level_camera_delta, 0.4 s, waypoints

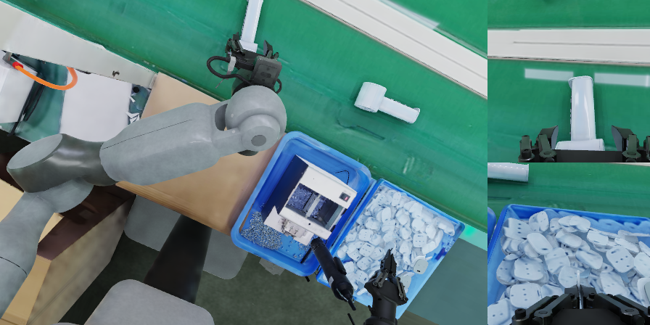R 376 694 -354, 39 69 62, 89 -11 -44, 5. L 25 695 155, 0 78 62, 96 18 -23, 64. Camera 760, 1 98 -17, 100 -1 0

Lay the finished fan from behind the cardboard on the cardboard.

R480482488497500503512 L497532526496498500501
